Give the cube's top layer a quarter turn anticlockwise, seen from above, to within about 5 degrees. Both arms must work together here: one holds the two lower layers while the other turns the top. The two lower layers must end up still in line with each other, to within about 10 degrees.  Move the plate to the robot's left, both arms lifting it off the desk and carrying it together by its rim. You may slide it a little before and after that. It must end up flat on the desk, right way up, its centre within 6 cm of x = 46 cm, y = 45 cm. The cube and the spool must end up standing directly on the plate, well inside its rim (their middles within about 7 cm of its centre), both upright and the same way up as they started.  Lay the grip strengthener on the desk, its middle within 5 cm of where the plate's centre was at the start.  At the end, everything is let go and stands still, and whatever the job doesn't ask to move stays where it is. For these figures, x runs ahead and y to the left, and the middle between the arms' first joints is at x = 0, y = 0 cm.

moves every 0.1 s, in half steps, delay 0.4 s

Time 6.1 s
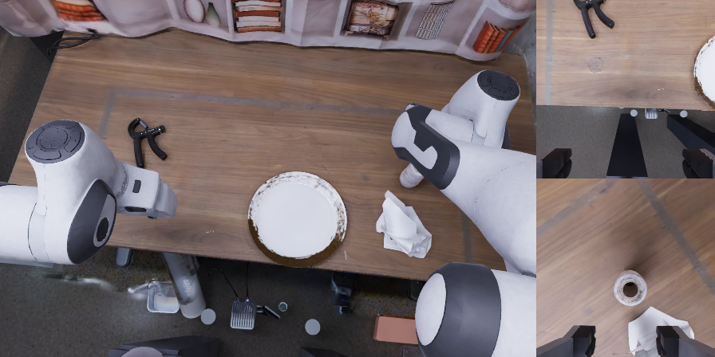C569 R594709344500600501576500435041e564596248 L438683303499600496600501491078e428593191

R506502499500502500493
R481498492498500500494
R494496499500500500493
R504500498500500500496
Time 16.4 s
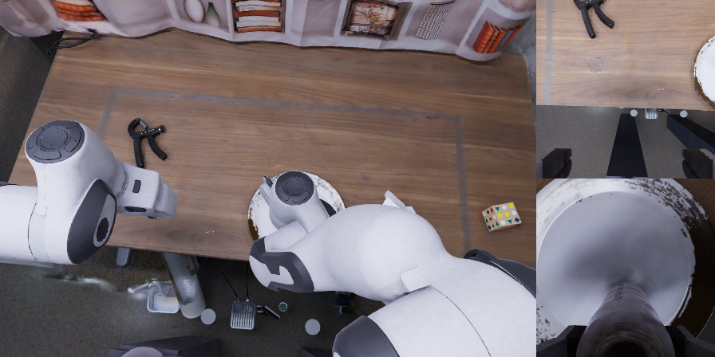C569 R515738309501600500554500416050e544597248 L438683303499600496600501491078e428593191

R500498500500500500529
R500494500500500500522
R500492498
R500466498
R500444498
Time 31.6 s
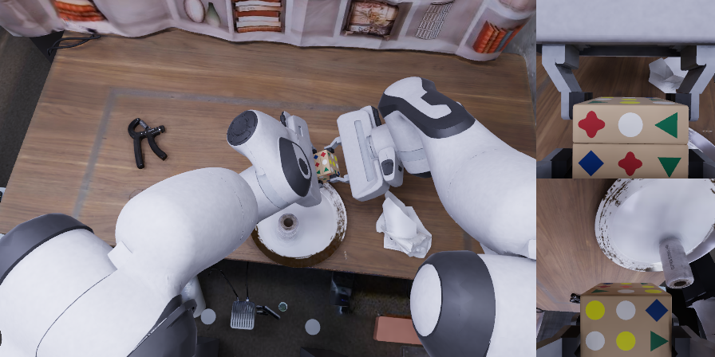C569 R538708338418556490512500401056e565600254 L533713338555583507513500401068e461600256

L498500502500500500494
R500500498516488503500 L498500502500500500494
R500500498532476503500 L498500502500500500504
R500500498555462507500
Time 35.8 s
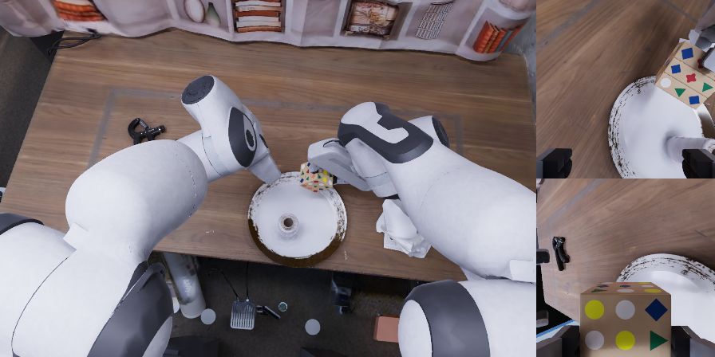C569 R535718335437578502576562484056e560596249 L502716346541591493542475413078e454599259

R491520489496512482500 L458526524483486508500
R497522490494516480500 L456528522481482510500
R497520490494514480500 L458528520483488508500
R493524489494516478500 L460526522483488508500
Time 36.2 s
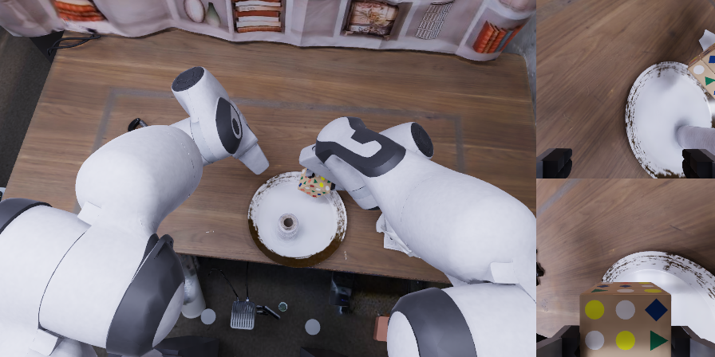C569 R533722333449586504582550472056e557596248 L492723350536592485554467423078e455603266

R495530490492520475500 L460526522481482510500
R493536487491522471500 L469518517487490507500
R489534487491522471500 L491504509
R495530488493522470500 L508492499
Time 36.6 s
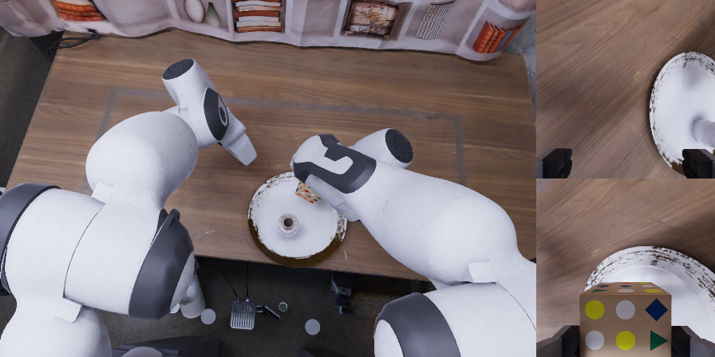C569 R532726331461592506584538462056e554596249 L483730354532592477564461434078e456609273

R497532486491522471500 L504494498
R495532490494518474500
R495528492494512480500
R500522498497510486500
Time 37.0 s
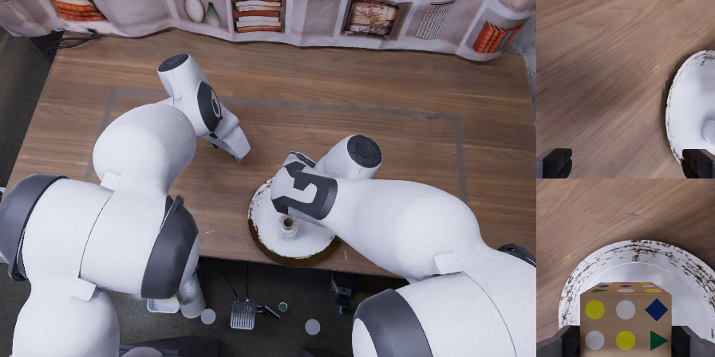C569 R530733328481598505582519447056e549598251 L479733357530591472569459440078e456613277

R502518500497506492500
R500516500
R502516500
R502516500500502498500
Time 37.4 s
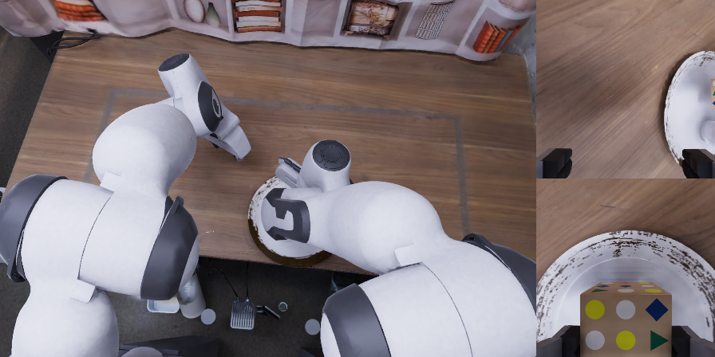C569 R529739326497600501577503437056e543600254 L479733357530591472569459440078e456612277

R500516502
R500514502
R500508502
hold
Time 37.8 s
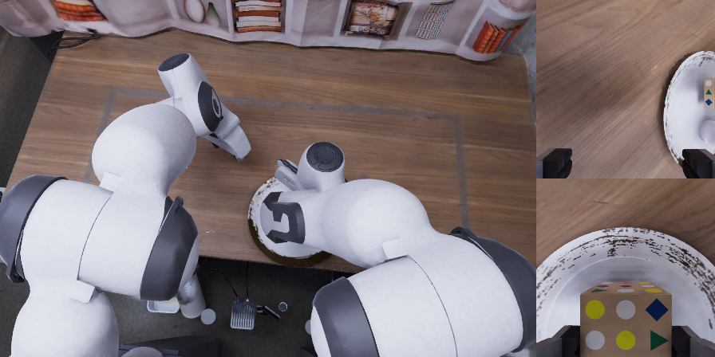C569 R529742326499600500576501435056e541602256 L479733357530591472569459440078e456612276

hold
hold
hold
R500504498 L500500500500500500494
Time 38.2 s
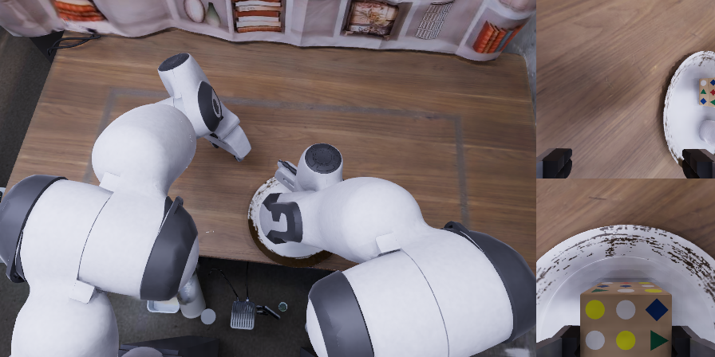C569 R529744326500600500576500435056e540603257 L479733357530591472569459440078e456612276

R500508498 L500500500500500500494
R500506500500500500523 L500500500500500500487
R500502500500500500523 L500500500500500500487
R500494500500500500518 L500500500502500500487
R500490500 L500500500502500500487
R503474494502500502494 L500500500500500500487
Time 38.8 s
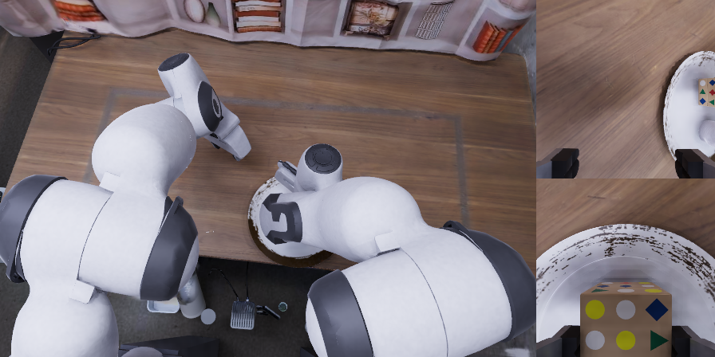C569 R529744326500600500576500435058e540603257 L479733357530591472569459440067e456612276

R507460487502500502494 L500500500500500500487
R523478464507500509487 L511508493
R535504447511500515487 L521516484500498500491
R537522446513500515487 L524518480
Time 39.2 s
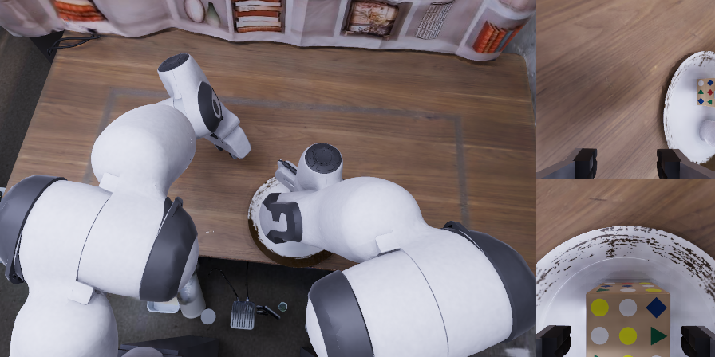C569 R529743326500600501576501435076e540603257 L479732357530591473569459440036e456612276

R531518449515498515487 L530524473
R526510451516498519487 L537528468
R537512448516500517487 L541530464
R541518444516500519500e658528518 L541532466
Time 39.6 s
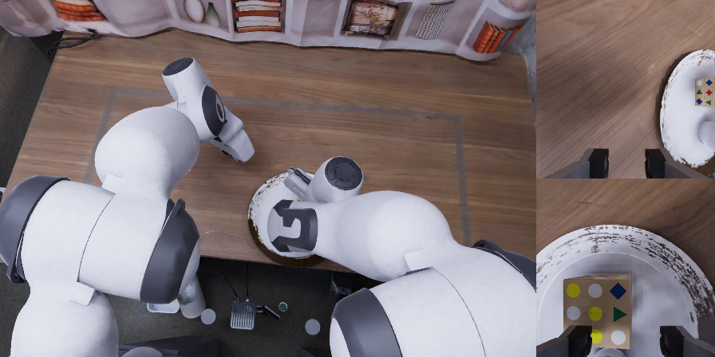C569 R534741319493600506575509435050e546599252 L481734354530591473569459441025e457612276

R535516445516500519494e680542510 L533530471
R533510445518500518500e681550497 L530530475
R528504455518500516500e659548485 L524522482
R517504470513500513500e619546487 L517520486
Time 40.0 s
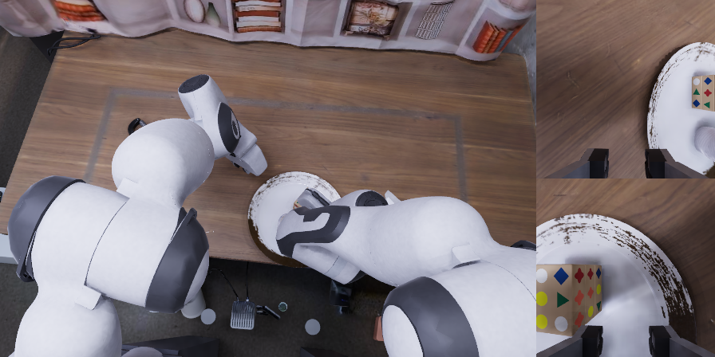C569 R540743310484598514574521436030e560600254 L489740348530591473569459441025e460613275

R507508483507500509500 L511518491
R499510494 L509520491
R500506496504500502500 L509516493
R505508491504500502500 L508512495
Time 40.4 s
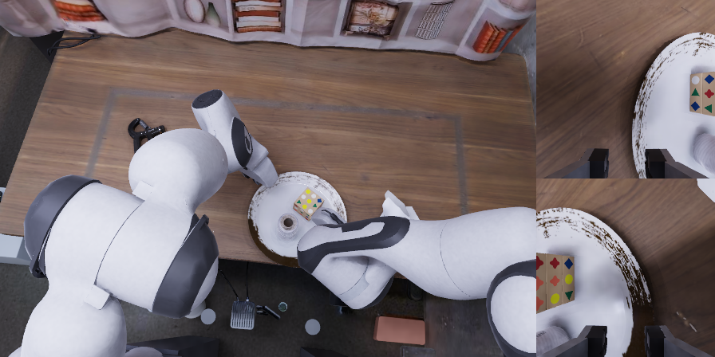C569 R546746301475594523571534438027e586607254 L495745343530591473569459441025e463614275

R505510491504498504500 L506512495
R505510491 L506514495
R503508494502500504500 L508514495
R502504496 L506510497
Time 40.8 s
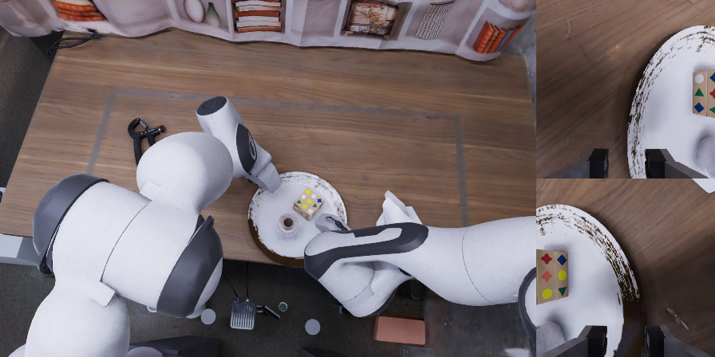C569 R546748299472593525570538439027e595612254 L497748341530591473570459441025e464615275

L502504500
hold
hold
hold
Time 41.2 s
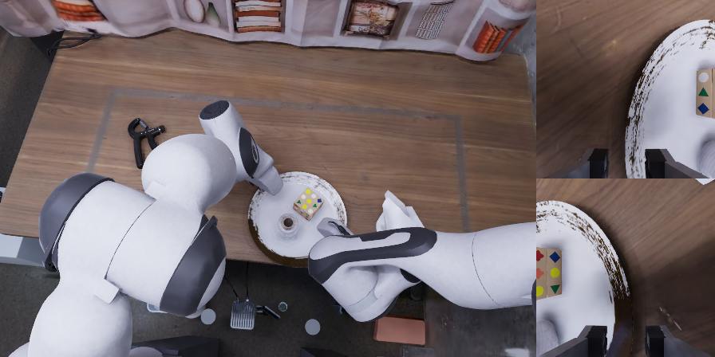C569 R547749298470592526569540440027e600616254 L498750340530591473570459441025e464616276

R498506500500500500494 L502502500500500500494
R496510500500500500494 L504506500500500500494
R496516502 L506508499
R498514504 L506506499
R498512504 L504506498
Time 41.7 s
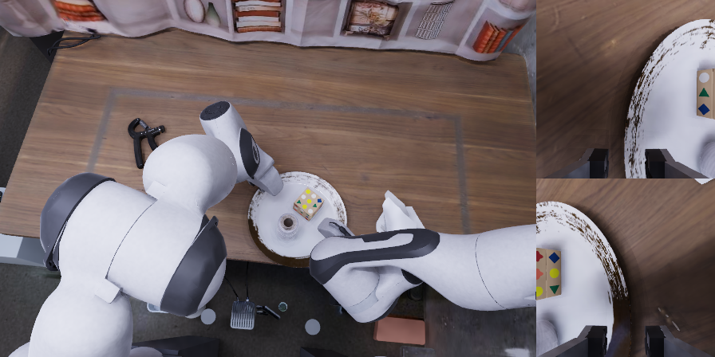C569 R547750298469591527569541440024e601617254 L498751340530591473570459441023e465616276

R498508504 L504506498
R498508504 L504508498
R498508504 L504508498
R500508502 L502506500
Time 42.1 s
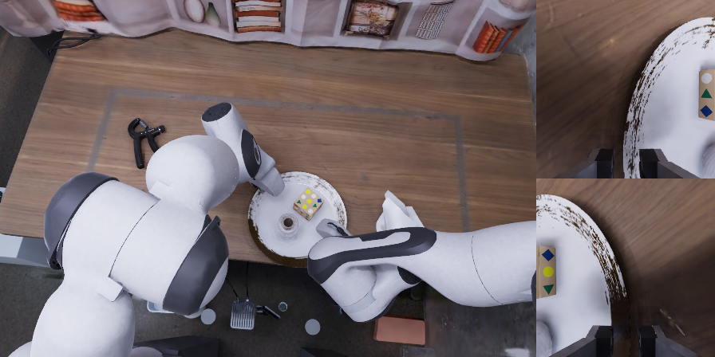C569 R547752298469591527569541440017e602620256 L499752339530591473570459441017e465617276

R498506502 L502504500
R500506502 L504504500
R498506504 L504506500
R500508502 L502506498
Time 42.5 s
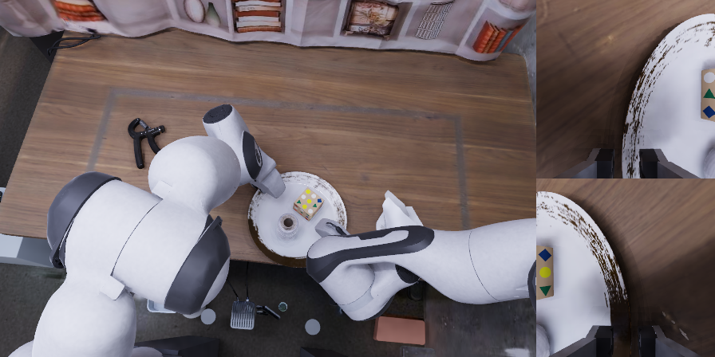C569 R546753298469591527569541440017e602621257 L499753339530591473570459441017e466618276

R498508502 L502506498
R500506502 L502504500
R498508504 L502506500
R500500500 L500500500
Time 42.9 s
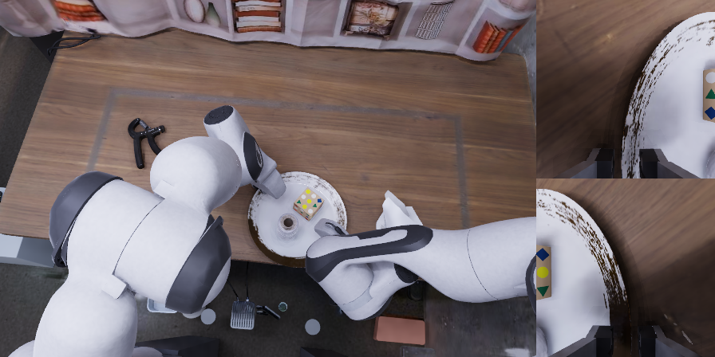C569 R546754299469591527569541440017e603622258 L500754339530591473570459441017e466618277

L500500500
R500498500
hold
R500500500 L500502500
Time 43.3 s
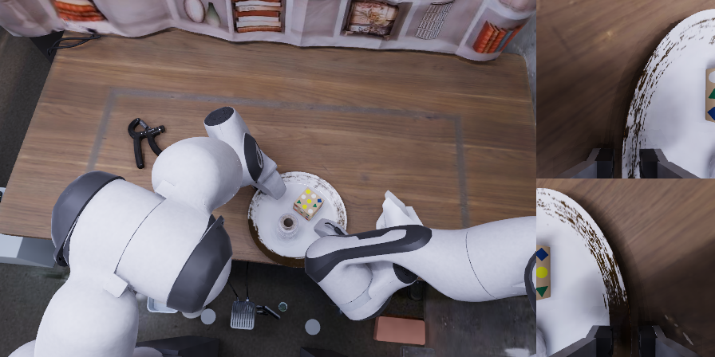C569 R546754299470591527569541440017e603623259 L500754339530591473570459441017e466619277

R500502500 L502504498
R500504500500500500496 L502506498500500500495
R500506502 L502506498500500500495
R498506502500500500494 L502508498500500500491
R500506502500500500494 L500508500500500500494
R500506502500500500495 L500508498500500500495
R500506502500502500495 L500508498500500502495
R500506502500502500504 L500508498500500502504
R500506502 L500508498
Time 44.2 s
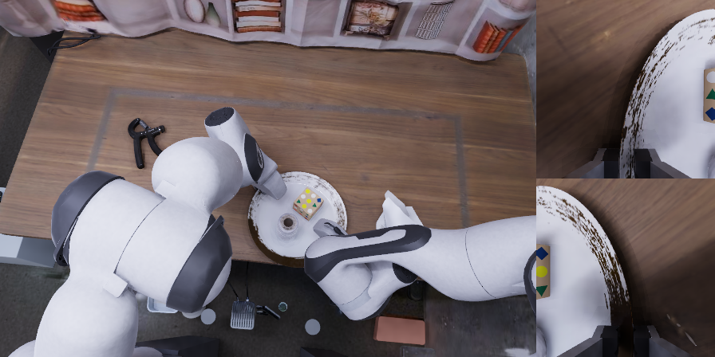C569 R545754299469591527569541441010e603623259 L500755338531591473570459441009e466619277

R500506502 L500508498
R500506502 L500508498
R500506502 L500508498
R500506502 L500508498
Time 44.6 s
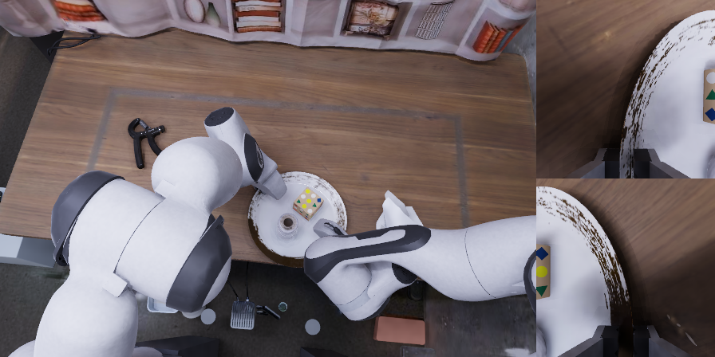C569 R545754299470591527569541440010e603623259 L500755338531591473570459441009e466619277

R496490504 L500492498
R491476507 L498474496
R473456509 L480454498
R457446508 L462442498
R441454509500498500500 L445454497
R437466514 L440468500
R447478513 L452480498500500500500
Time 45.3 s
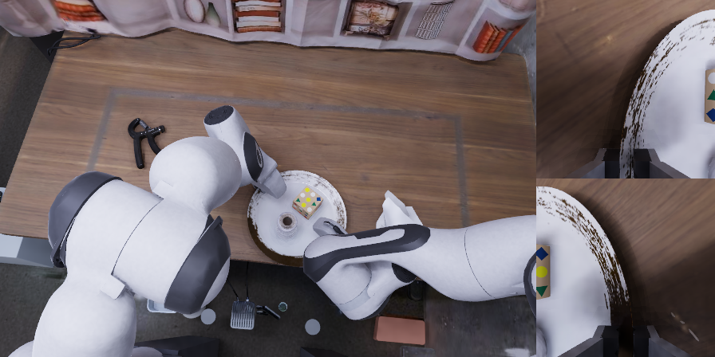C569 R545753299470591527569541440010e602622259 L500753339530591473570460441009e466618277

R447488515500498500500 L448488499500498500500
R441496515 L444494497498496500500
R429498519498496502500 L430498498
R451498515e454496520 L454496498
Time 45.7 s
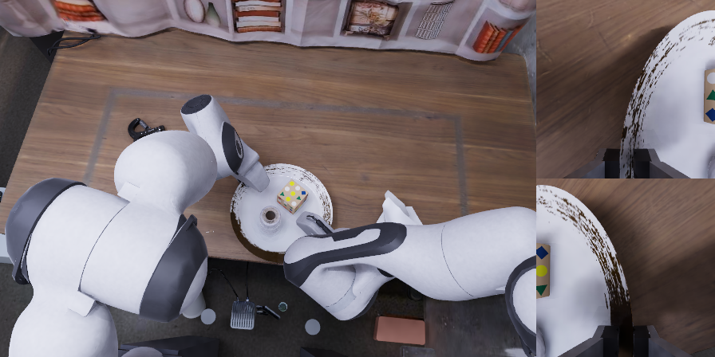C569 R533743301470591527570541441010e590612258 L488743340530592474570460442009e459611273

R457500514e455496516 L460494498500500500500
R451500515500498500500 L451498496500498500500
R427498519 L428498499500496500500
R447498517 L450496499
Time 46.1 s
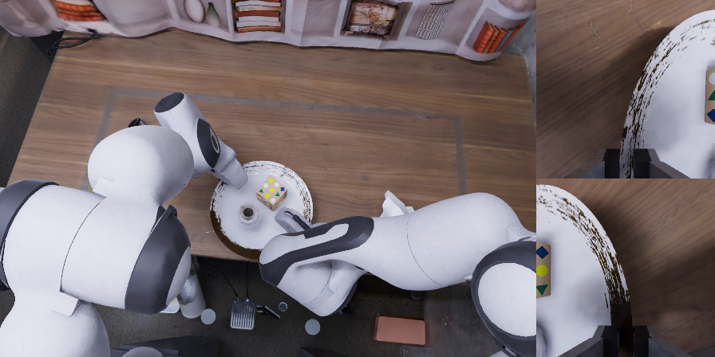C569 R521742303468591526572541443009e581611263 L475743341531591474572460444009e454609273

R457502516500498498500 L462496499498500500500
R453502518 L454498498498498500500
R428498521502496500500 L428498501
R447496515 L449498497
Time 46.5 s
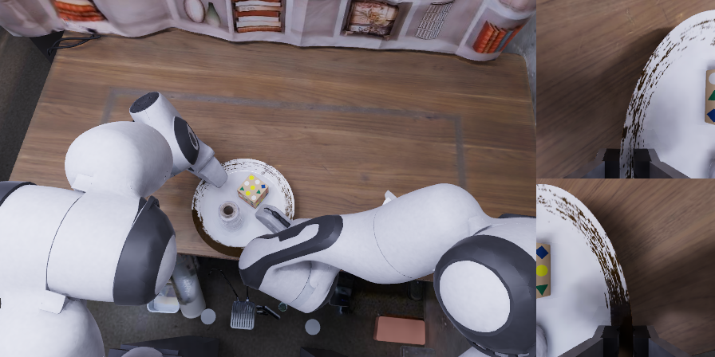C569 R510742305468591525573541445009e571611266 L463742342532592475573460445009e450608274

R459498516 L462498498498498500500
R454500520500498500500 L456498500
R428498523 L428498501498496500500
R447496515 L449498497
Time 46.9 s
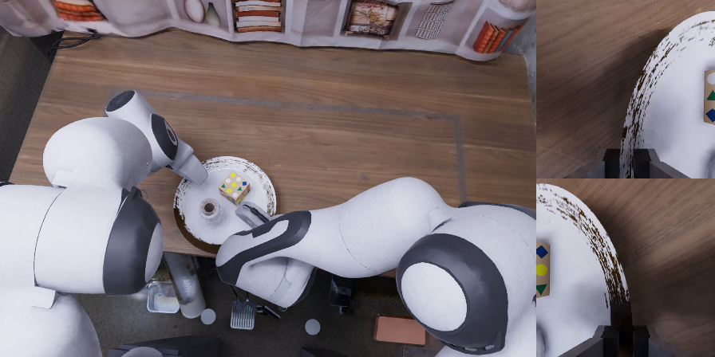C569 R499742306467591524574541447009e561611269 L451742343532592476575460447009e446608275

R457498516500500500500e449494489 L460500498
R451500519500498500500e444494485 L454502500500498500500
R428496523500496500500 L428502501
R445496515 L450498499
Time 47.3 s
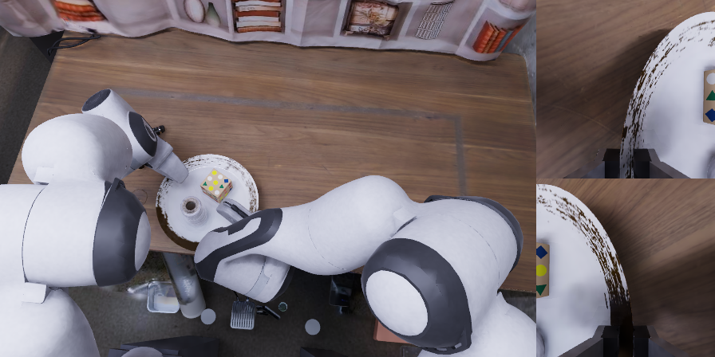C569 R488742309467591523575541448009e551612269 L439742344533592477576460449009e442608276

R455498516 L462498499498500500500
R452500521500498500500 L456500502498498500500
R428498521500496502500 L430502500
R445494515 L450500499498498498500
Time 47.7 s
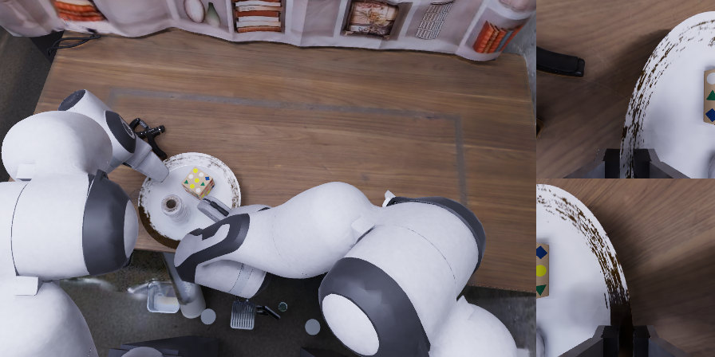C569 R477742310466592522577540450009e540611267 L427742344534592478577460451008e438609278

R457498516500498500500 L462500499
R452500521 L456502502498498500500
R424496521502498502500 L428500501
R445494513 L449498497
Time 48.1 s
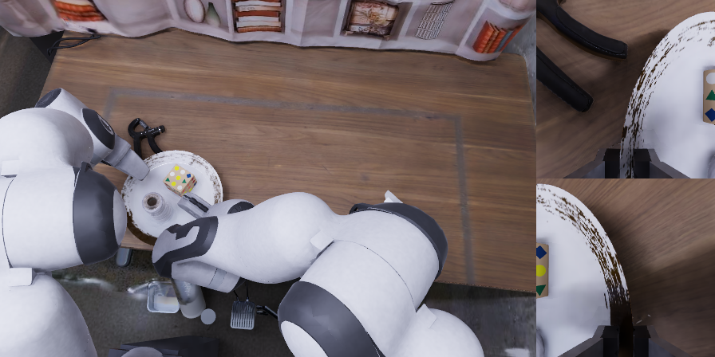C569 R466742313466591522578540452009e529612263 L415742345534592479578460452008e433610280

R457502518500498500500 L462500499498498498500
R452502524 L456502504
R424496523500498500500 L428502503498496500500
R445498513 L451498496
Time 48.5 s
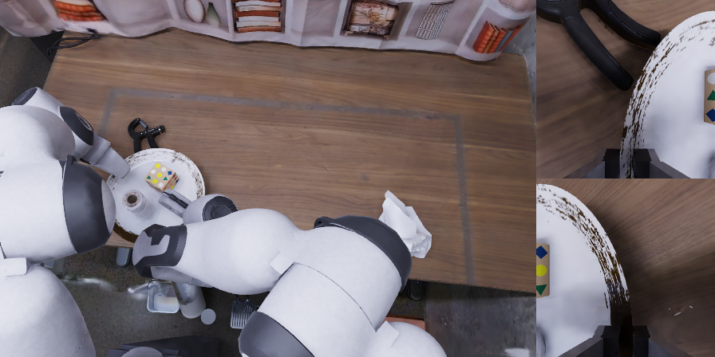C569 R455742314465591521579541454009e518613258 L403741346535592480579460454008e429612282

R455502516500498500500 L462500499
R450500521 L454500502498500500500
R424498523500496502500 L428500501498496498500
R445498515 L451498496
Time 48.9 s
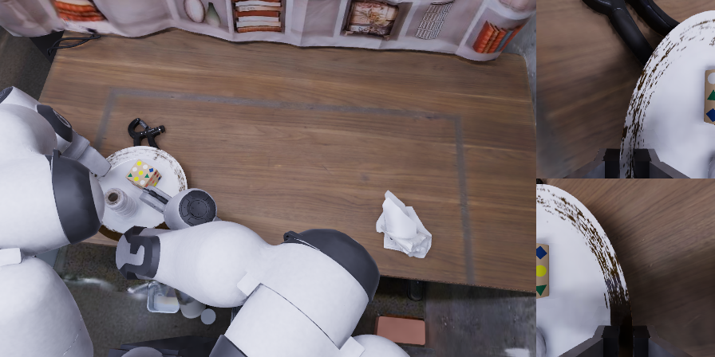C569 R445742317465592520580540455009e511615254 L393742347535592480581460456008e425614284

R455502518 L462502501
R448502521502498500500 L456504504498500500500
R424502521 L430506500498496500500
R445502515 L451502496
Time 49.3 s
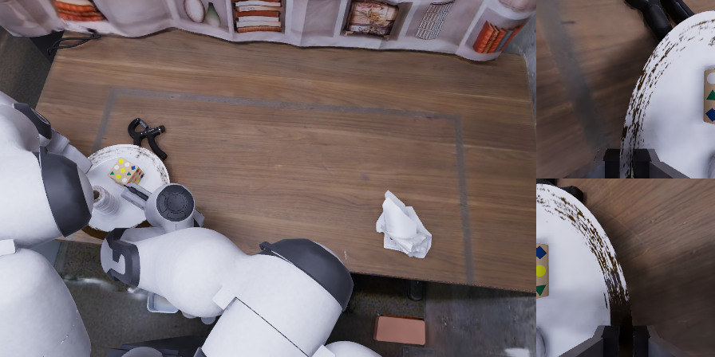C569 R433742319464591519581540458009e504620251 L380741348536592481582460458008e420617286

R457512516500500500500 L466514503
R459520518 L468524505
R447524515 L456528500
R459524512 L468524499
